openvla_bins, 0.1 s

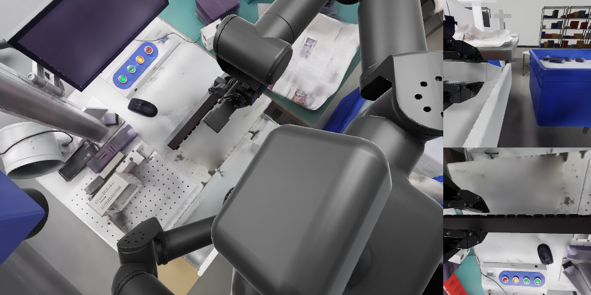R -16 -167 702, -33 -10 94, -71 -63 -32, 32. L 202 37 854, 58 -62 52, -26 47 84, 35. Camera 839, 0 -16 -99

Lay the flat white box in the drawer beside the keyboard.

128 128 128 128 128 128 37 129 127 128 128 128 128 114
